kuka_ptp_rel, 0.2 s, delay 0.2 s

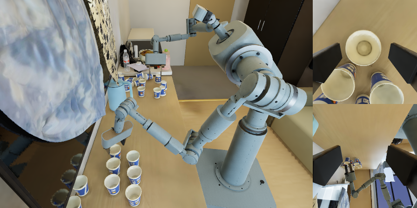R joints 20 28 20 -93 117 74 106, 444 -316 249, -8 64 -76, -99 -12 0, 76. L joints -154 -100 105 -101 -3 102 22, 575 265 101, 28 -21 -94, -63 -78 -1, 83. Camera 265 859 813, 12 -82 -57, -99 -14 0

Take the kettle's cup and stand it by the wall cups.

R: GRIP(76.3)
L: PTP_REL {A1 0.32, A2 -0.16, A3 0.83, A4 -2.50, A5 0.17, A6 2.19, A7 -0.90}
L: GRIP(83.1)
